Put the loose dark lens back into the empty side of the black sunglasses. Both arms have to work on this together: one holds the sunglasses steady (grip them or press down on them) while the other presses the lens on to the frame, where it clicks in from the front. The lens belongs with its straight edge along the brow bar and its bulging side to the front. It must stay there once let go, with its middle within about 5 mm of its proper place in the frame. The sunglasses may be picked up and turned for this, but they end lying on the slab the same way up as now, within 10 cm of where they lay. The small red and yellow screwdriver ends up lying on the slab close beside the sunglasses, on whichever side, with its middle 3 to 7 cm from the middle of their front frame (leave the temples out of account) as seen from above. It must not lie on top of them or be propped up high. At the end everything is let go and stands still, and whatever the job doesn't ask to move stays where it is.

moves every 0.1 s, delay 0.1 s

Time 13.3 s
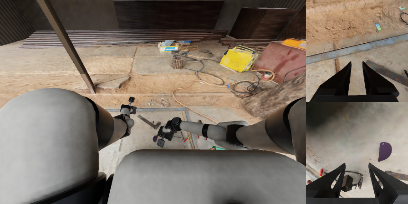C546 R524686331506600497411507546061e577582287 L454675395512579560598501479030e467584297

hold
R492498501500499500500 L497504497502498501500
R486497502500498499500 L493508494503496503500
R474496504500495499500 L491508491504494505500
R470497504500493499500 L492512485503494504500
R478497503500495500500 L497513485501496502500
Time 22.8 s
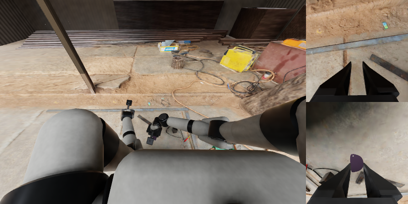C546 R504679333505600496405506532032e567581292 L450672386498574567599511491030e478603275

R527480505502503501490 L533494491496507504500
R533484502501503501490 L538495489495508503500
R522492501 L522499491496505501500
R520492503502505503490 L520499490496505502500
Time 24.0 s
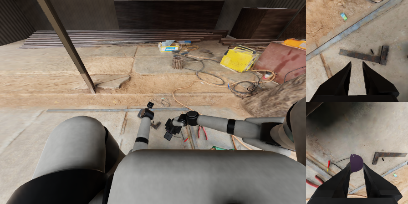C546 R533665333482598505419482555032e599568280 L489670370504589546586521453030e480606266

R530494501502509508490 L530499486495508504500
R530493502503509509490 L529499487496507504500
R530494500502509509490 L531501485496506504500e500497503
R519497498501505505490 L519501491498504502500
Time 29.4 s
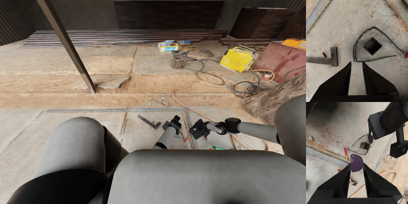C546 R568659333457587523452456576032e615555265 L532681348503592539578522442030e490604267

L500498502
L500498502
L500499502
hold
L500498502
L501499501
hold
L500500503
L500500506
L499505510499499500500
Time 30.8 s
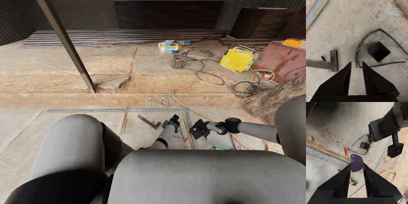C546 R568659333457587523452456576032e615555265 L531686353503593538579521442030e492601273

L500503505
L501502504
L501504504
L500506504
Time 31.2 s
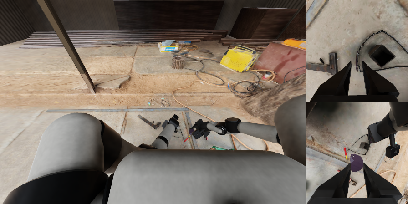C546 R568659333457587523452456576032e615555265 L531688354503592538579521442030e494599276

L500505504
L501503505
L501501504500499500489
L501499503500499500489
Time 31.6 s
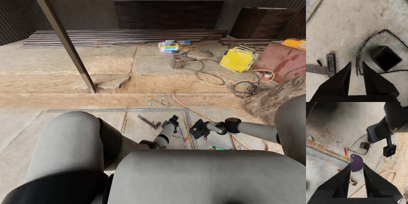C546 R568659333457587523452456576032e615555265 L531691355503593537579521443024e495597278

L501498502501500500477
L500499501501500500483
hold
hold
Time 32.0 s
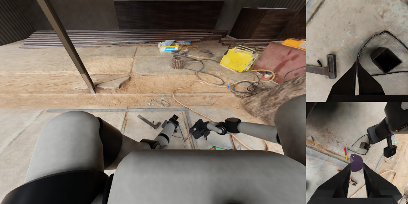C546 R568659333457587523452456576032e615555265 L531690356503593538580521443004e496597279

hold
hold
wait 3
L500495500
L500492500
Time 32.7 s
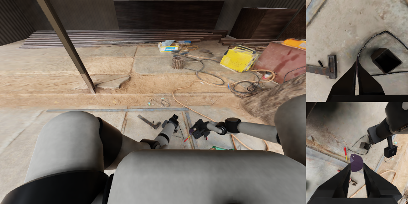C546 R568659333457587523452456576032e615555265 L532689357503592540580522444004e495597279

L502488501499505500498
L501489499498510500498
L499486502498514500498
L498481508499516501498
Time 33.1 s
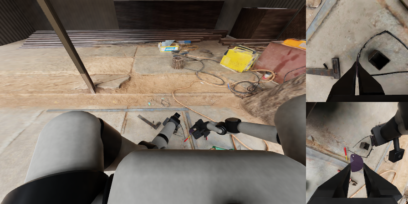C546 R568659333457587523452456576032e615555265 L534683357508592538572521434004e491598278

L500476510499517501498
L500476509499517501498
L494478505500512500498
L489479502501508499498
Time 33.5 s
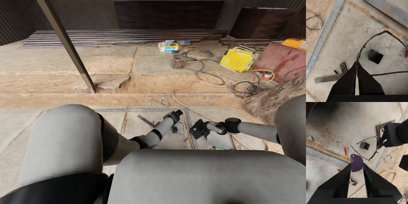C546 R568659333457587523452456576032e615555265 L536672361517591537556522420004e480597280

L485485498501511497498
L483489497502516495498
L479492498503518495498
R499500500 L479494498503518495498
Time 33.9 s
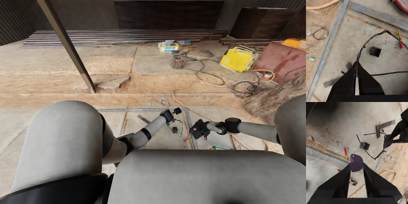C546 R568659333457587523452456576032e615555265 L531666361531588536540522411004e466597280

R491496499501499501490 L483494497503518495498
R485492499501498501490 L483493497503518495498
R477488499503493503490 L483493497502518495498
R477488498505490503490 L482493498502517495498
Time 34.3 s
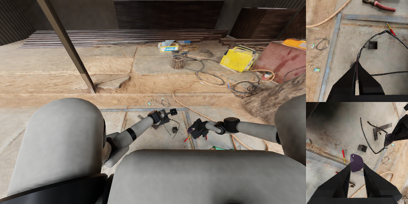C546 R563656333454585523451453573032e615555265 L527663359548583530517524405004e453593279

R475487498506487504490 L481493499503517495498
R471486497507486505490 L483493498503517494498
R470487498507486505490 L483495496503517494498
R470487499507486505490 L482497496502517495498
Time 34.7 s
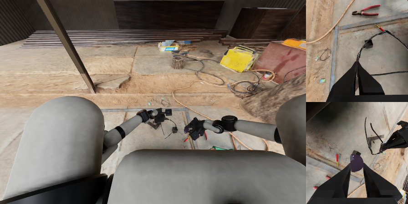C546 R554652332445581521442445559032e614555266 L522659359563575521495530405004e445590279

R470487499507486505490 L483496495502517496498
R470487500507486505490 L484494496503517495498
R470487501507486506490 L485494495503517494498
R470487501508486506490 L484496495502517495498
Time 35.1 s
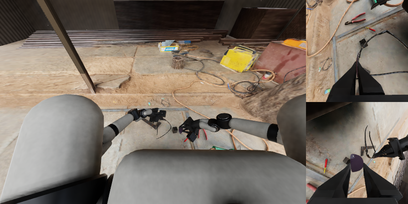C546 R543647331435574517436435542032e613558269 L516657356572569507474536411004e443587281

R472489500507487505490 L488494494503517495498
R472490499507487505490 L492491494504518494498
R469491500508486505490 L492491492503516494498
R469492500508486505490 L490494491502511496498
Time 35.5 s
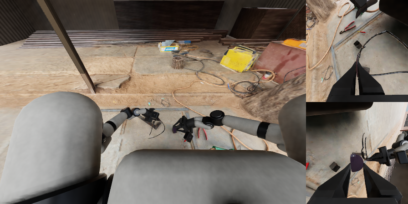C546 R532644330428568511435428522032e610562272 L511655352578563492457543421004e445585285

R476494501505490504490 L493496493501507498498
R481497502504493503490 L497498496500503500498
R484500502503495501490 L499498498
R484500500502496501490 L499497498
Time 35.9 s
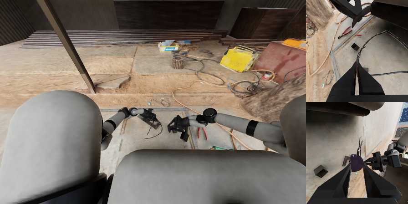C546 R524643331424564506436424511032e606566274 L510653350579561488453546425003e446584287

R486501499502496501490 L498500497
R490502499502497501490 L495502498
R491501500502497501490 L498501499
R491501500501497501490 L500500499499500500498
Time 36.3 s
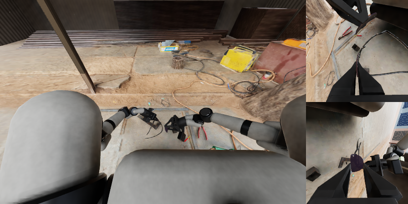C546 R520643331423563505437423506032e604569276 L510652350578561488452546425003e445584286

R491501500 L499501498
R490500500501498501490 L499501498
R493500499 L499501498
R497500499 L499501498
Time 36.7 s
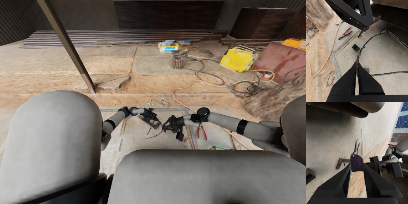C546 R517643331422562503438422504032e603570277 L510652350578561487452546425003e445584286

hold
L499501499
L499501499
L499502499
L499502499
L499501499
L499501499
L499502499
L499502499
L499501499
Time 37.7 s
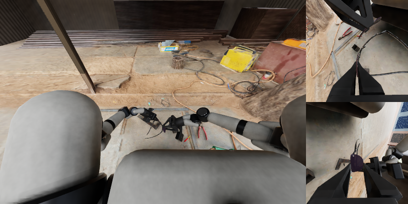C546 R517644331422562503438422504032e602570277 L510652350578561487452546425003e444584286

L499501499
L499502499
L499502499
L499502499
hold
L498501499
L498501499
hold
R497500502501500500490
R495500504
R495499504501501500490
R497501504
R497502504501502499490
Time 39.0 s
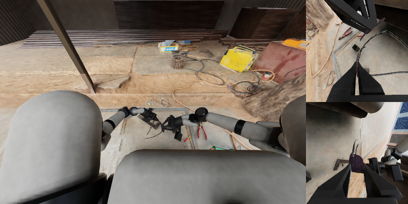C546 R515643331421562503438421503032e601571278 L510652350578561488452546425003e444584286

R495503505
R495504503
R495505502
R495505502
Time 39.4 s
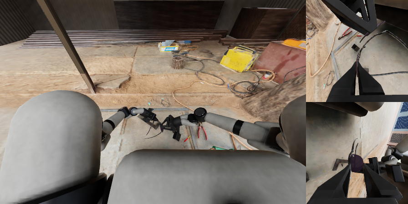C546 R513644332422562504438421503032e600572278 L509652349578561488452545425003e444584286

R495505502
R495505503
R494504503 L502499500
R493504502
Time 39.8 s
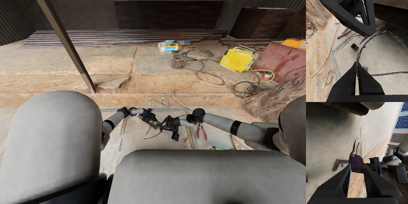C546 R512646332422562505438422503032e599573278 L508653349577562487452545425003e444584286

R494504502
R493504502
R495502502
R496501502 L502498500
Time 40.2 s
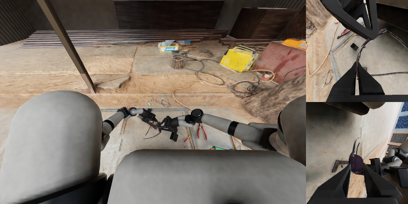C546 R510647332422562504438422503032e598575279 L508653349577562487452544424003e444584286

R497500502 L503498500
R497500502 L503498500
R497500502 L503498501
R498500502 L503498501
R498500502 L503498501
R498499502 L503497501
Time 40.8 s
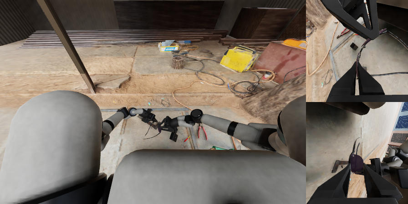C546 R510647332422563505438422503032e598575279 L507654349577563487452544424003e444584286

R498499502 L503497501
R499499502501500500520 L503497501
R499498502501500500520 L503497501
R502497502500501499514 L503497501
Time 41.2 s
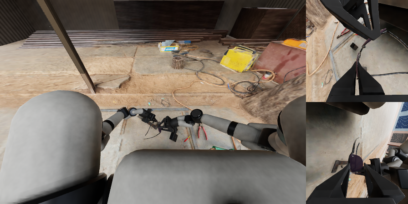C546 R509646332421562504438421502048e598575279 L507654349577563487452543424003e444584286

R506499502 L503496501
R516495501 L503496501
R524490500 L503496501
R535490501498502497500 L503498506501499500498
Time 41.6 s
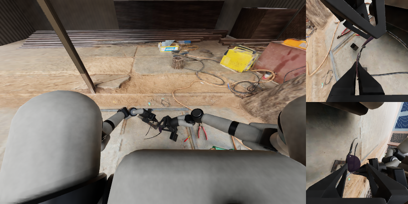C546 R512645332422562505438422503049e600573278 L509653349578562487452544424003e445584286

R541492502496504495500 L503501512500496502498
R538494501496505495500 L504501514499495502498
R536499501494507492500 L504503513498490505498
R536504501491510489500 L505504514498484508498
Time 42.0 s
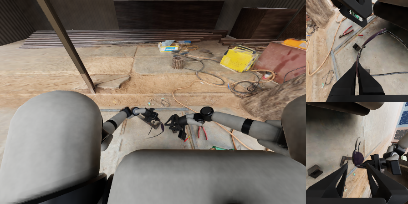C546 R525643332426567506434426513049e606566276 L513654354577563493458542419003e445585286

R537508501490511488500 L509503510498483508498
R538510503490511488500 L503509506496483508498
R536513503490511488500 L502511504496483508498
R536516504490512488500 L505508505497482508498
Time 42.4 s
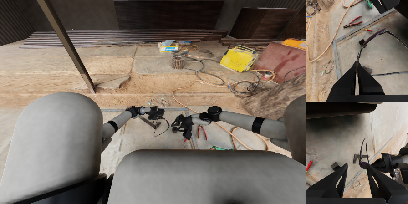C546 R537647331437578504427440533049e609561274 L518655358570571508475535409003e443586283

R535518504490512488500 L508507505497483508498
R534519503489512488500 L507509504497483508498
R531520503489512488494 L507510504497482508498
R529521503490512488494 L512508503497483507498
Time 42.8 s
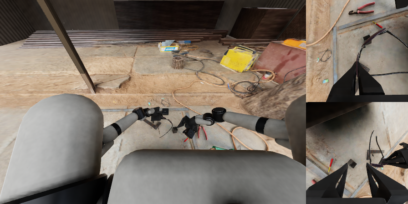C546 R550655331451587500426458553047e609560274 L520659360557580521497528404003e445588281

R526523502490511489493 L514507503497484507498
R522523502489511489500 L512509504497483508498
R521525502489511489500 L512510503498483507498
R519525503490511490500 L512511502498483507498
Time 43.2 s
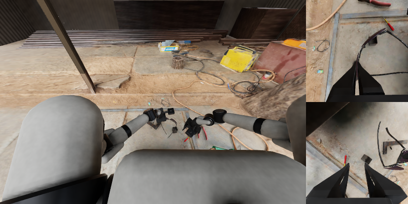C546 R559664332465593493430479569040e607562276 L526662362543585530518524405003e454592281

R518528501489512490494 L509515499496483508498
R517530501489512489494 L509516499496483508498
R512532502493508493495 L511517500498485506498
R507534501496505497500 L511519501498488505498
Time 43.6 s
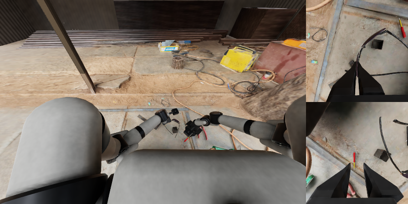C546 R565677333475596485440497580033e601569279 L530669361526590534537523410003e467595282

R506534499497503498500 L507521501498489505498
R501520497 L505525503499494503498
R496505499 L506529502
R499498502 L502529501
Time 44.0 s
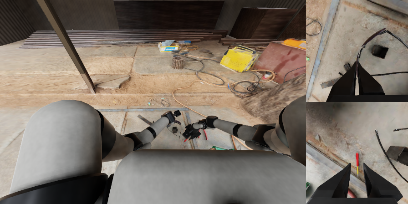C546 R567686331477596482442502582032e595575281 L533679362520592534545522414003e479595284

R501497504 L500526500
R502497503 L501517501
R502497503 L501511502
R502497504 L499506503
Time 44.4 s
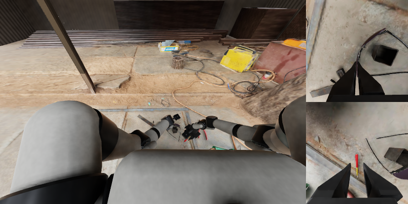C546 R567686331477596482442501582032e595576281 L534688362519592533546521414003e486593286

R502497503 L497505501
R502497503 L496502504
R503497503 L495502504
R503497503 L496500503501500501520
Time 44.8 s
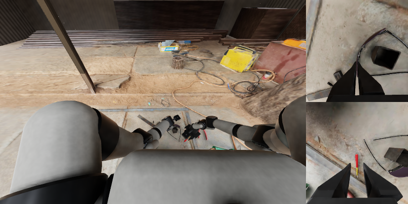C546 R566686331477596482442501582032e595576281 L534690361519593533546521413003e488592287

R502497503 L496499504501500501520
R503497503 L495499503501500501515
R503497503 L496499503
R503497503 L492491500
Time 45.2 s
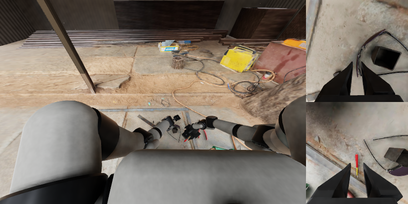C546 R566686331477596482442501582032e595576281 L534690361520592533546521414022e486593286

R503497503 L489482497
R502497503 L480477495
R502497503 L466482489
R501497503 L465487488498500503500
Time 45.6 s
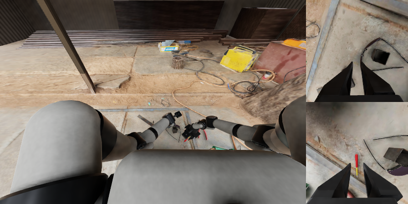C546 R566686331477596482442501581032e595575281 L532678362521591536546523414022e477595283

R501498502 L465488492
R501498502 L464485496
R501499502 L465487498
L461490500
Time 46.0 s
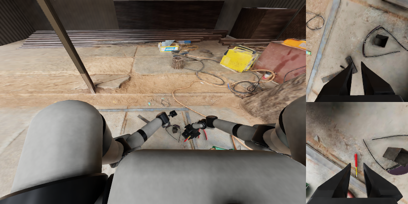C546 R566686332476596483442501581032e595575281 L521672359521592534546522414022e464597279

L462490501
L463490502
R502500500 L473495502
L477496503
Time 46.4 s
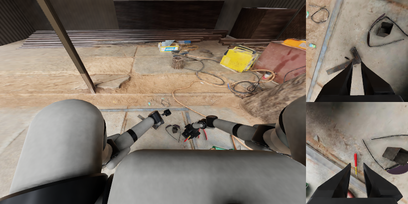C546 R567686332476596483442500581032e595575281 L510669359520592534545522413022e455595277

L479497503
L479495505
L480497504
L485497503
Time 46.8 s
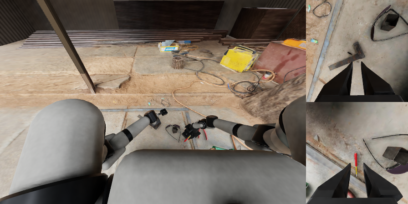C546 R567686332476596483442501582032e595575281 L505668359520592533545522414022e451594277

L487497504
L487496504
L487496504
L487496504
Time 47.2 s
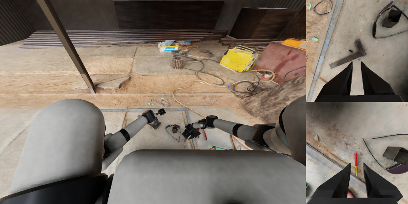C546 R567686332477596483442501582032e595575281 L502668359520592533545521414022e449594276

L489497503
L492497503
L495497503
L495497503
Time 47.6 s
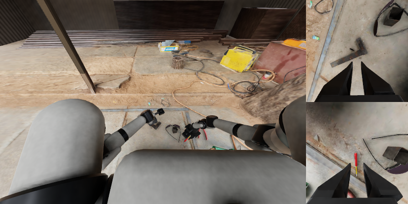C546 R567686332477596483442501582032e595575281 L500667360520592533545522413022e447593276

L495497503
L495498503
L495498503
L495498503
L494498503
L495498503
L495499502
L496499502
L496499501
L496499501
L496499501
L496499501
L496499502
L497499502
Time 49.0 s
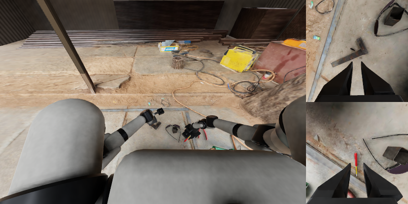C546 R567686332477596483442501582032e595575281 L499667360519592533545522414022e447593276

L499499502
hold
hold
R500502499500499500500
R501505498
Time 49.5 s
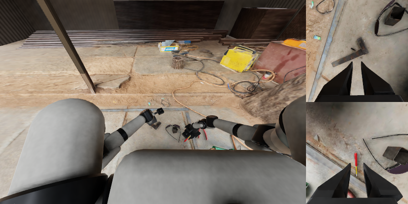C546 R567686332477596483442501581032e595575282 L499667360519592534545522414022e447593276

R499506498499499500500
R496506499
R495508497499498500500
R496508496
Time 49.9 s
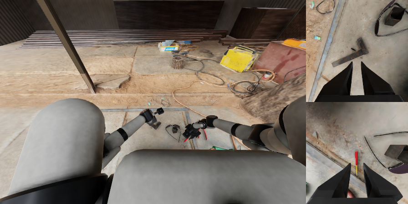C546 R568688333478596482440501580032e593577283 L499667360520592534545522414022e447593276

R496508496
R496508497
R496507497
R495507497
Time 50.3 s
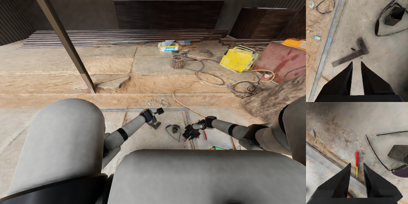C546 R568690332479596482440502580032e591578283 L499667360520592534545522414022e447593276

R496507497
R496507497
R495507497
R495507497
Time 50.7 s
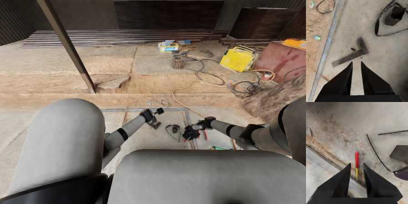C546 R569692332479596482440502580032e589579284 L499667360519592534545522414022e447593276

R495506497
R496506497
R500500500
R500500500
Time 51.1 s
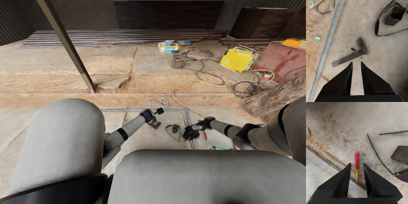C546 R568693332478596481439501579032e587580285 L499667360519592534545522414022e447593276

hold
hold
R500501499500500500468
R500501499500500500468
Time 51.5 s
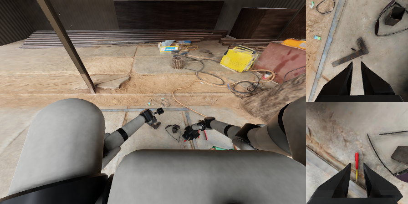C546 R569693332478596480439502579019e587580285 L499667360519592534545522414022e447593276

R497500502501501500482
R497499503501501500494
R500499501501501499494
R500499500500500499494
